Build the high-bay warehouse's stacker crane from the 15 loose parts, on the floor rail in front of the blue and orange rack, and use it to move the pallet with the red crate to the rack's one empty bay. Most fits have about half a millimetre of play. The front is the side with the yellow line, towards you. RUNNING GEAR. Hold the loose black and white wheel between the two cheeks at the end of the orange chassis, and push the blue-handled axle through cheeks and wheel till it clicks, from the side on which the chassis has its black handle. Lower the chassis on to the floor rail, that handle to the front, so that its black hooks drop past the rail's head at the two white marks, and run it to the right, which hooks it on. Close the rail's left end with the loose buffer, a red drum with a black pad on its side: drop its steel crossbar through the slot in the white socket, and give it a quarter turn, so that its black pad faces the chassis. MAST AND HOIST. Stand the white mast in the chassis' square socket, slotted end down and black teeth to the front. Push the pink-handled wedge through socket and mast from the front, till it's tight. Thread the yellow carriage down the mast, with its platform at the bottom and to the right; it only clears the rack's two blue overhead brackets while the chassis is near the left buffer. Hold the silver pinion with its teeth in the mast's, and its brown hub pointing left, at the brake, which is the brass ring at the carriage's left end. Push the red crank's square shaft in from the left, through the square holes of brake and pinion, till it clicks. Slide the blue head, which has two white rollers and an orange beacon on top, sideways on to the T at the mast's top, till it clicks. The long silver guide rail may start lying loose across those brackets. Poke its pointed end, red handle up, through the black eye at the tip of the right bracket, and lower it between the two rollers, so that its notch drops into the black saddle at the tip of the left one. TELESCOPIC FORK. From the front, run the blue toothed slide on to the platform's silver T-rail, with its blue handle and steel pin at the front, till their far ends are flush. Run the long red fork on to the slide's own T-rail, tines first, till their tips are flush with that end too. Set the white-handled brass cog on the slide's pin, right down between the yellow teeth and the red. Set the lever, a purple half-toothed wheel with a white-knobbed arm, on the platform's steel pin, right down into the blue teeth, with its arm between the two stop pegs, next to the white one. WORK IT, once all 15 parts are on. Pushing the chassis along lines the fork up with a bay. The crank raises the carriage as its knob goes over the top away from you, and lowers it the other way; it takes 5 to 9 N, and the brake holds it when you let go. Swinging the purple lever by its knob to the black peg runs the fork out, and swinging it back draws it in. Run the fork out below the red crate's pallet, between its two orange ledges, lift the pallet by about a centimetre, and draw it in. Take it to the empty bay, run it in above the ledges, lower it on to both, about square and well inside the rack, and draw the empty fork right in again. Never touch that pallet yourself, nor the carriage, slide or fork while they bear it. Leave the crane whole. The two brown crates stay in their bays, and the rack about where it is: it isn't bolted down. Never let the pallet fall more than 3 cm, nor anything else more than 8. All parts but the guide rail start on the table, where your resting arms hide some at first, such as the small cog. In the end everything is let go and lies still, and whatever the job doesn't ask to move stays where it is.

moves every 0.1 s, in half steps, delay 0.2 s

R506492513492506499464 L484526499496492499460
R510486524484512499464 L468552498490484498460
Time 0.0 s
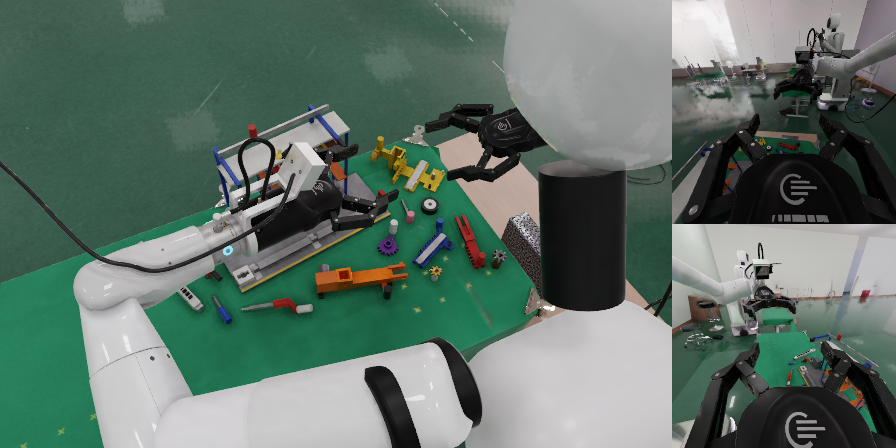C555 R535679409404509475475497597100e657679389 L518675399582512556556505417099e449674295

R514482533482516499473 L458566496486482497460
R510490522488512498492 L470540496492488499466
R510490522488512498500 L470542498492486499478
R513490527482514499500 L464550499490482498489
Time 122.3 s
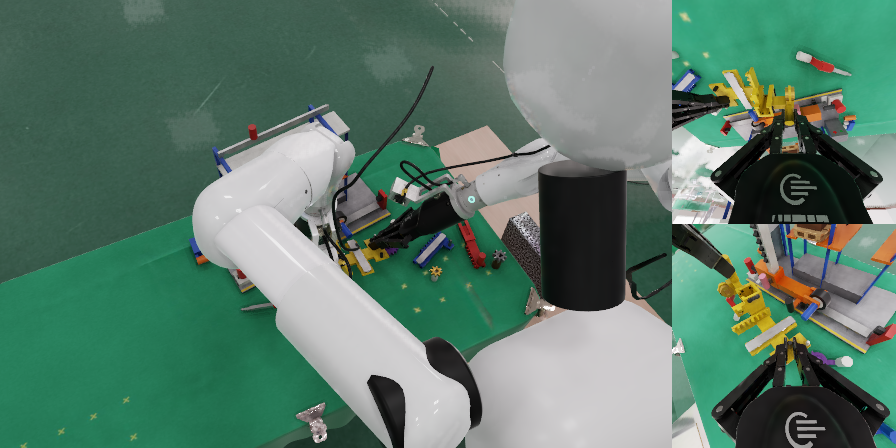C555 R518783433429570504525520595010e628673408 L485767419492597522404499471016e468649355

hold
R500500500500500500514
R500500500500500500510
R500500500500500500508
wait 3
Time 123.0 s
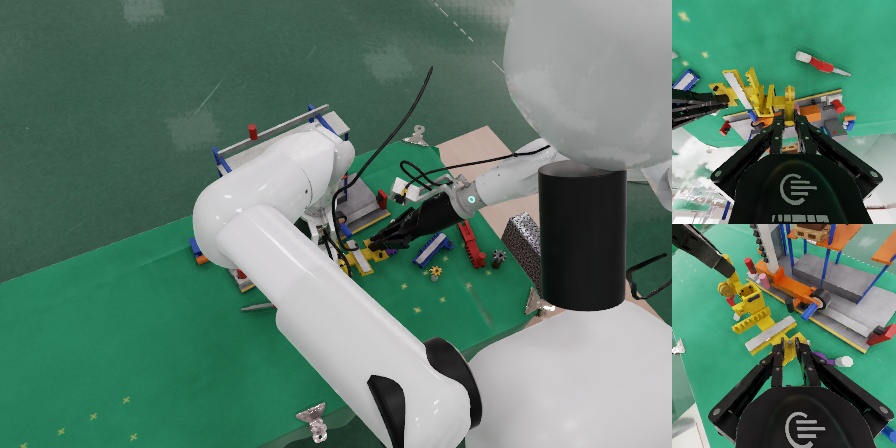C555 R518783433429570504525520595019e628673408 L484767419492597522404499471016e468649355

R508494501
R514486501
R530474502
R540468503
R529480507
R515494509
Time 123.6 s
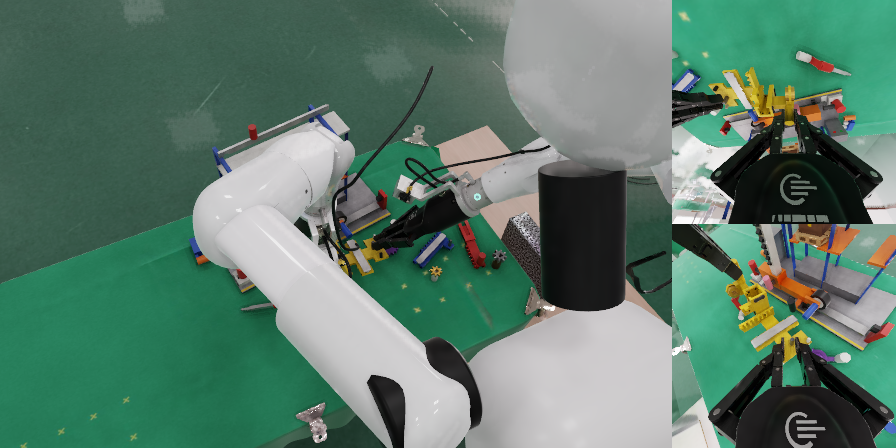C555 R521779432429570503524521595019e631670408 L485767419492597522404499471016e468649355

R506500501
R504502501
R506502503
R504502503
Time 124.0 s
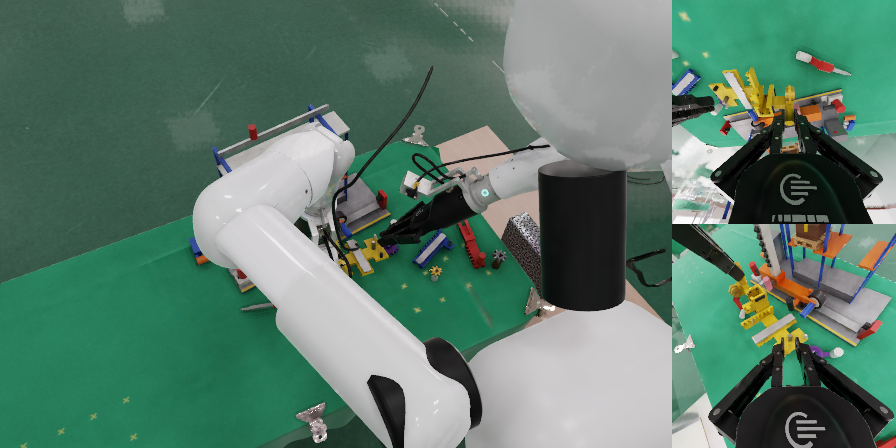C555 R523777432429570504525520595019e634668409 L485767419492597522404499471016e468649355

R504502503
hold
hold
R503488507506492509500
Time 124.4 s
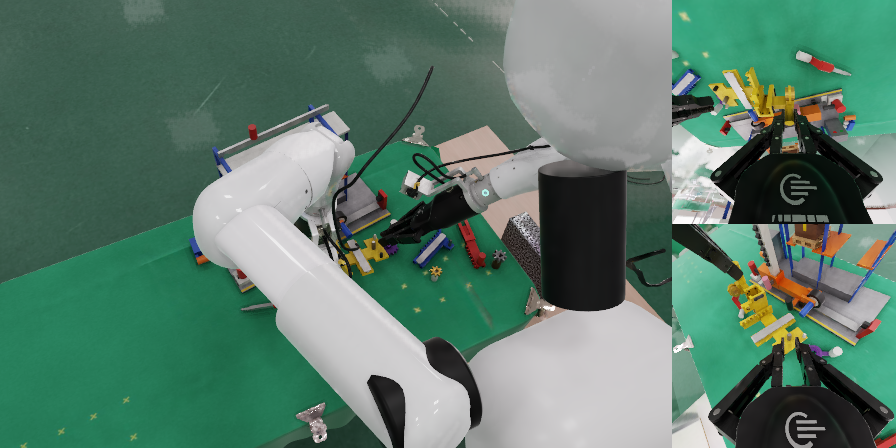C555 R523777433429570504525520595019e635669408 L485767419492597522404499471016e468649355

R506476511515486519500
R516476513514488521500
R518480503512486521500
R511474506514486523500
R511474506516488523500
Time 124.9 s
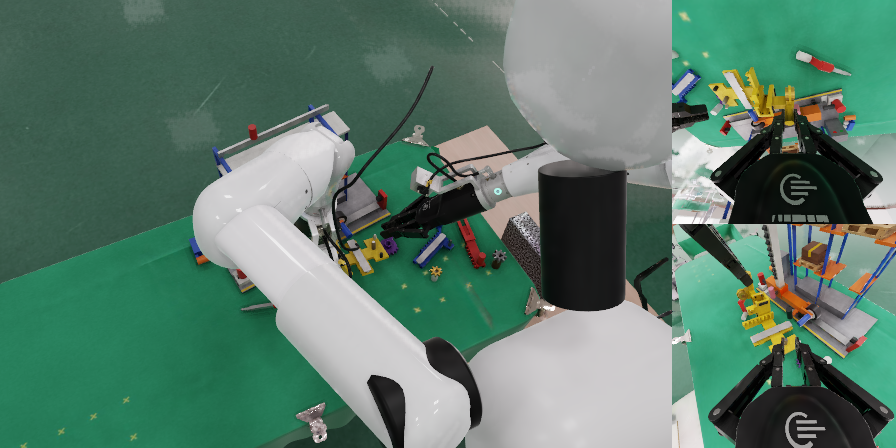C555 R524772435421561503513511599019e640676403 L485767419492597522404499471016e468649355

R506472501516486523500
R504470503516486523500
R498480502507492516500
R491490494499498506500
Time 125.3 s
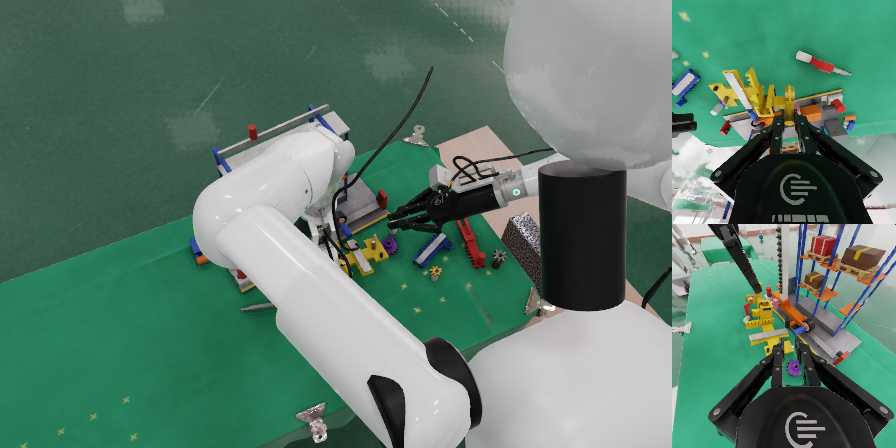C555 R527766438412548502501497600019e639684398 L485767419492597522404499471016e468649355

R491496494
hold
hold
hold
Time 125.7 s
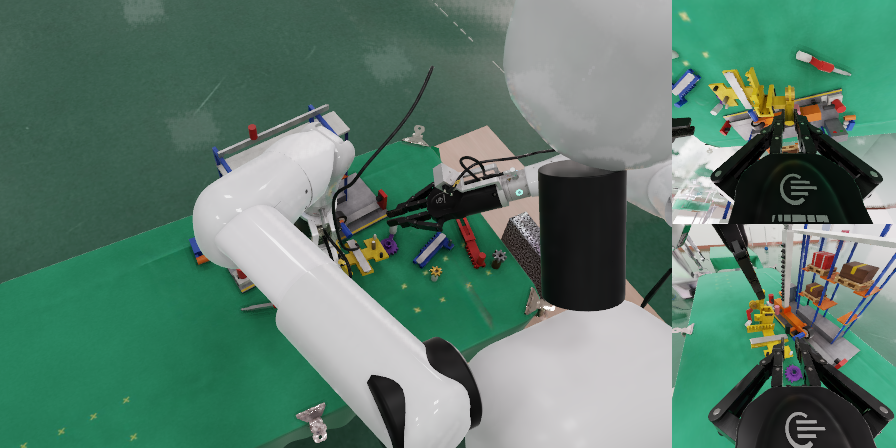C555 R526764438410544501499496600019e635687397 L485767419492597522404499471016e468649355

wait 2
L511488474496500499490
L522474449490502498490
L524470435488502498490
L501442460492496499490
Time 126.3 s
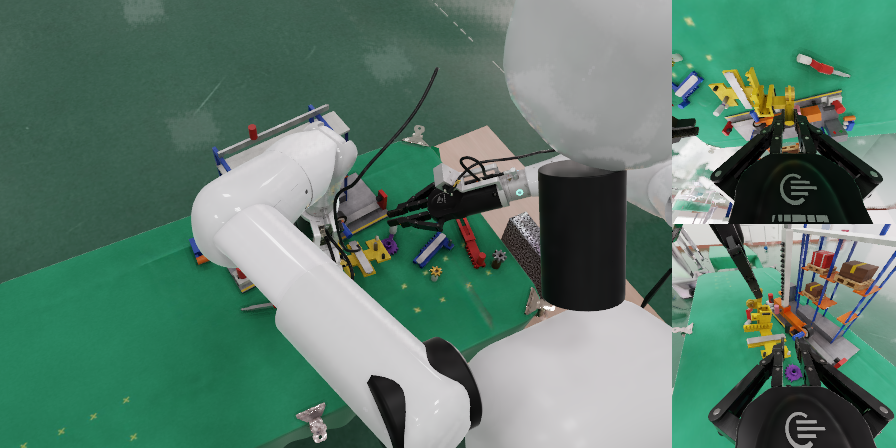C555 R527764438410544501499496600019e635687397 L486766417493598521404499471016e468648355

L481414480496492501490
L462396505504490503490
L462400509506490503490
L457402512506490503490
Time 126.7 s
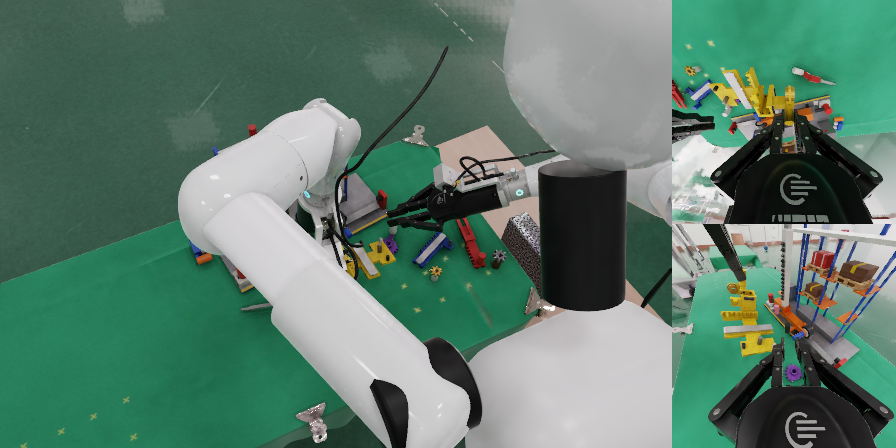C555 R527764438410544501499496600019e635687397 L486752411493598517405498469016e466639354

L459400515508490501490
L459400515510490502490
L459400515511490504490
L461400515511490504490e498426469
